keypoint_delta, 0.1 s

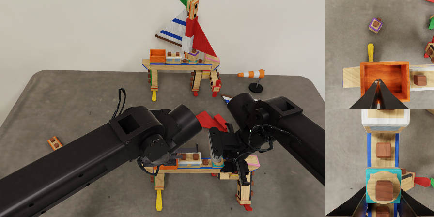R 175 561 271, -25 97 0, -1 0 100, 31. L 4 499 264, 8 92 38, 100 -9 0, 0. Camera 716, 1 76 65, 100 -1 0

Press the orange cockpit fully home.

R500500500500500531500500469 L502514506502498501502499501
